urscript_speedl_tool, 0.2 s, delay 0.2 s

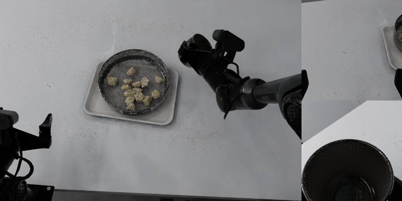R 125 607 506, -24 43 87, 83 56 -5, 75. L -288 583 294, 4 44 90, 99 9 -9, 105. Camera 726, 0 87 50, 100 0 0

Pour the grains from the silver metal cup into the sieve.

speedl(in_tool([-0.025, 0.081, 0.006, -0.07, 0.00, -0.71]), a=5) # right
rq_move(90) # right
speedl(in_tool([0.000, 0.000, 0.000, 0.00, 0.00, 0.00]), a=5) # left
rq_move(0) # left
